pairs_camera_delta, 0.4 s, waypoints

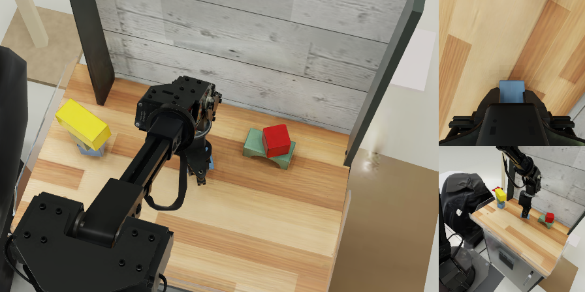R -28 11 867, 0 40 92, -17 -90 39, 28. Camera 846, 0 -39 -92

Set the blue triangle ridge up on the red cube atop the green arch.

position x=+59 y=-26 z=-47 rotation rx=+1.3 ry=-5.0 rz=-12.6 grip=-28
